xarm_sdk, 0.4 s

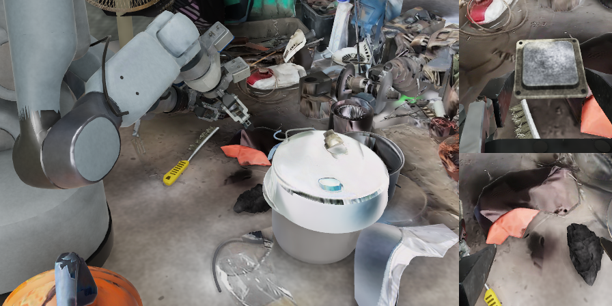R 370 -74 202, 54 17 -83, 18 -98 -8, 96. L 397 122 102, 81 29 -51, 28 -96 -10, 65. Camera -50 -1047 904, 30 74 -60, 93 -37 0
right.set_servo_cartesian([369.7, -74.2, 202.1, -174.2, -33.8, 6.9])
right.set_gripper_position(804)
left.set_servo_cartesian([396.5, 121.8, 102.2, -169.1, -58.7, 6.7])
left.set_gripper_position(543)

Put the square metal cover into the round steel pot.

right.set_servo_cartesian([402.2, -31.9, 196.0, -174.0, -28.2, 8.5])
right.set_gripper_position(770)
left.set_servo_cartesian([390.5, 96.5, 116.8, -165.5, -60.3, 1.2])
left.set_gripper_position(193)
